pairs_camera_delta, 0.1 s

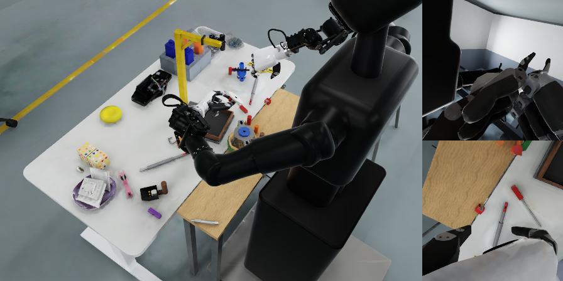R 206 -250 1390, 3 55 83, -100 -3 6, 51, tips -14 109 193, -15 184 200, -26 128 150, -48 134 143, -69 139 137. L 78 -141 1263, 97 -23 11, -23 -59 78, 17, tips 57 136 191, 60 177 200, 60 135 146, 80 139 136, 101 145 128. Camera 1143, 0 -62 -78

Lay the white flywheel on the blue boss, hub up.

R: position x=+0 y=+0 z=+0 rotation rx=-0.1 ry=+0.0 rz=-0.1 grip=+5 thumb thumb_x=+0 thumb_y=+0 thumb_z=+0 index index_x=+0 index_y=+0 index_z=+0 | L: position x=+3 y=+0 z=+3 rotation rx=-1.4 ry=-3.8 rz=+8.8 grip=-17 thumb thumb_x=+0 thumb_y=+0 thumb_z=+0
